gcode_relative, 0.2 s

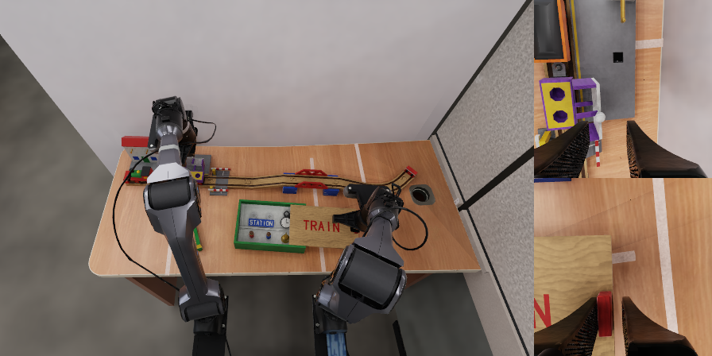R 209 -252 65, 17 -2 -99, -9 -100 0, 18. L 444 231 120, 18 -2 -98, 98 -6 18, 30. Camera -130 13 921, 50 -1 -86, -2 -100 0

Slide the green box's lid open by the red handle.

T1 G91 G1 X-1.1 Y-14.1 Z0.0 A0.0 B0.0 C0.0 S17.3
T2 G91 G1 X0.0 Y0.0 Z0.0 A0.0 B0.0 C0.0 S29.9
